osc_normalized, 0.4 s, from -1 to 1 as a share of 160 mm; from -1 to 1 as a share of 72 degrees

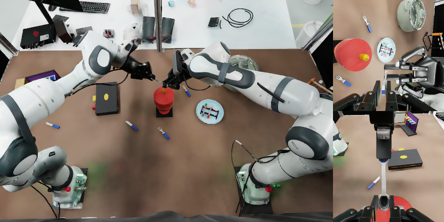R 417 -29 359, -1 71 -71, 100 0 0, 22. L 420 38 416, -3 -70 -72, 1 -72 70, 14. Camera -150 -28 1208, 44 -1 -90, -1 -100 0

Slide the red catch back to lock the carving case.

[0.000, 0.000, 0.000, 0.000, 0.000, 0.000, 0.91, 0.000, 0.000, 0.000, 0.000, 0.000, 0.000, 1.00]
